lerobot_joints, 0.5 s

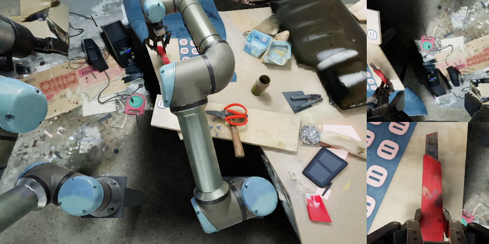R joints 108 -31 40 -84 -93 -7, 705 74 45, -24 -12 -96, -43 90 0, 34. L joints 72 -126 111 -103 -81 -16, 378 339 424, 47 1 -88, -1 100 1, 88. Camera -17 -35 898, 36 -1 -93, 0 -100 1
{"right_j1.pos": 107.6, "right_j2.pos": -31.0, "right_j3.pos": 39.7, "right_j4.pos": -84.3, "right_j5.pos": -92.7, "right_j6.pos": -6.8, "right_grip.pos": 39, "left_j1.pos": 72.0, "left_j2.pos": -125.8, "left_j3.pos": 111.4, "left_j4.pos": -103.1, "left_j5.pos": -81.5, "left_j6.pos": -15.9, "left_grip.pos": 100}

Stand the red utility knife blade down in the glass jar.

{"right_j1.pos": 106.3, "right_j2.pos": -32.3, "right_j3.pos": 38.0, "right_j4.pos": -81.1, "right_j5.pos": -88.8, "right_j6.pos": 7.0, "right_grip.pos": 0, "left_j1.pos": 72.0, "left_j2.pos": -125.8, "left_j3.pos": 111.4, "left_j4.pos": -103.1, "left_j5.pos": -81.5, "left_j6.pos": -15.9, "left_grip.pos": 100}
